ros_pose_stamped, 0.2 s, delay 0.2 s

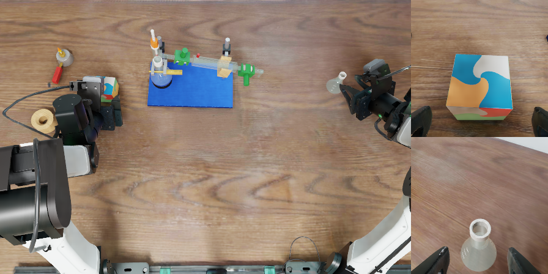R 459 -341 70, 76 45 -47, 51 -86 2, 46. L 428 285 51, 84 -5 -55, -6 -100 0, 78. Camera 31 33 906, 32 -1 -95, -1 -100 1
right_pose: {position: {x: 0.4588, y: -0.3413, z: 0.0696}, orientation: {x: -0.824, y: -0.232, z: -0.500, w: 0.130}}
right_gripper: {position: 0.0457}
left_pose: {position: {x: 0.4279, y: 0.2855, z: 0.0515}, orientation: {x: 0.879, y: -0.028, z: 0.476, w: 0.015}}
left_gripper: {position: 0.0780}

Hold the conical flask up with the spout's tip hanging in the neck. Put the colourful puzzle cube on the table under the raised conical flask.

right_pose: {position: {x: 0.4693, y: -0.3399, z: 0.0619}, orientation: {x: -0.829, y: -0.220, z: -0.498, w: 0.127}}
right_gripper: {position: 0.0458}
left_pose: {position: {x: 0.4390, y: 0.2839, z: 0.0451}, orientation: {x: 0.877, y: -0.047, z: 0.478, w: 0.027}}
left_gripper: {position: 0.0779}
